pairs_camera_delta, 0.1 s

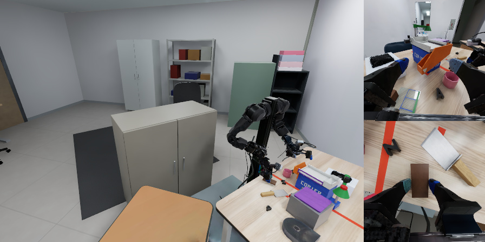R 592 396 1156, 33 94 11, -62 31 -73, 40. L 857 262 1211, -18 26 -95, -98 -8 17, 95. Camera 843, 0 -92 -39

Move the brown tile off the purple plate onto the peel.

R: position x=+0 y=+0 z=+2 rotation rx=+0.2 ry=-0.2 rz=-0.1 grip=-7
